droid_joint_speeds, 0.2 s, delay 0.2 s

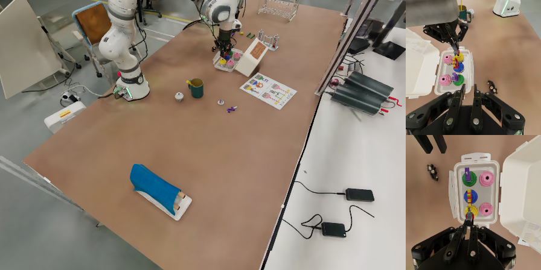R joints 19 26 36 -115 -17 131 -25, 346 -51 98, -5 -3 -100, 100 0 -5, 13. L joints -83 1 28 -149 -73 160 107, 289 121 122, -3 -52 -85, -100 5 1, 25. Camera 861 -1148 858, -32 50 -81, 86 50 -3

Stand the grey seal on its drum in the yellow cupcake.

[0.01, 0.02, -0.01, -0.01, -0.02, 0.03, 0.01, 1.00, 0.00, 0.00, 0.00, 0.00, -0.02, -0.01, 0.01, 0.72]
